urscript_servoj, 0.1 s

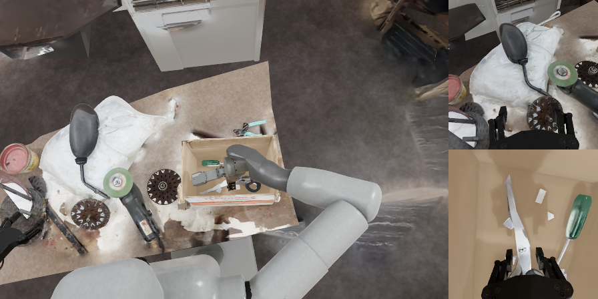R joints 84 59 -114 -113 26 40 44, 310 -177 45, -3 18 -98, 100 8 -1, 38. L joints 54 32 -79 -128 -34 45 -67, 262 425 275, 76 -31 -58, -39 -92 -2, 72. Camera 170 -211 1054, 25 3 -97, -15 -99 -7
servoj([1.4735, 1.0259, -1.9903, -1.9684, 0.4535, 0.7051, 0.7735]) # right
rq_move(121) # right
servoj([0.9399, 0.5530, -1.3731, -2.2390, -0.6013, 0.7881, -1.1611]) # left
rq_move(0) # left

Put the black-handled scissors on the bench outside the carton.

servoj([1.4355, 1.0100, -1.9979, -1.9399, 0.4526, 0.6874, 0.7413]) # right
rq_move(124) # right
